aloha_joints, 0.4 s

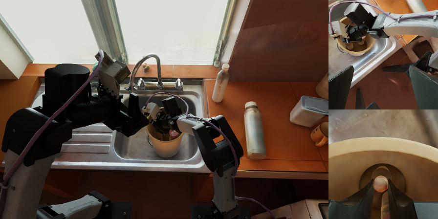R joints 28 116 67 -3 -26 -30, 380 38 13, 29 64 -71, 92 -40 1, 20. L joints -25 70 110 -73 19 -5, 203 70 421, 58 -63 -51, -60 -76 25, 84. Camera -81 -29 872, 55 4 -83, 4 -100 -2
[-0.442, 1.214, 1.919, -1.281, 0.337, -0.090, 0.96, 0.485, 2.030, 1.165, -0.047, -0.447, -0.519, 0.23]

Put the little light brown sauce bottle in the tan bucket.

[-0.442, 1.214, 1.919, -1.281, 0.337, -0.090, 0.97, 0.487, 2.035, 1.178, -0.050, -0.437, -0.512, 0.00]
